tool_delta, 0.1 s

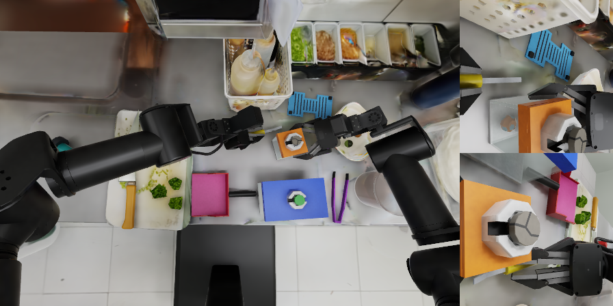R 197 659 118, -80 57 -19, -23 0 97, 64. L 91 665 154, 73 66 17, 23 -1 -97, 16. Camera 707, 1 99 14, 100 -1 0

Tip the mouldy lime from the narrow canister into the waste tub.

R500500500500500500490 L507499506501502500484
